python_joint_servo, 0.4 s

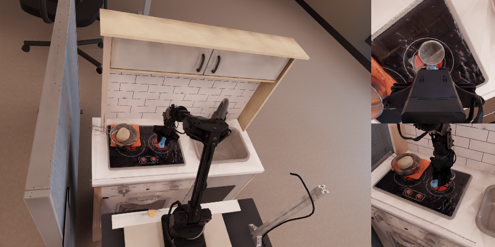R joints 1 24 17 -1 50 31, 322 7 37, -1 0 -100, -51 -86 0, 20. Camera -207 237 764, 61 -33 -72, -20 -94 27
arm.servo_j([0.022, 0.412, 0.296, -0.012, 0.872, 0.548])
arm.gripper.move(0.020)

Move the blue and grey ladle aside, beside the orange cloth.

arm.servo_j([0.049, 0.389, 0.329, -0.011, 0.846, 0.571])
arm.gripper.move(0.000)
